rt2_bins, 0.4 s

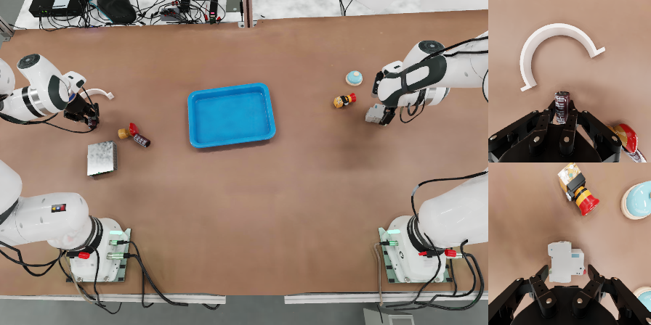R 467 -516 21, 0 0 -100, 94 -33 -1, 88. L 469 649 30, 0 -1 -100, 25 -97 1, 33. Camera -144 -28 1029, 38 5 -92, 0 -100 -6

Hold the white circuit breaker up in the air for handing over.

0 128 128 128 128 128 128 0 128 128 148 128 128 128 255
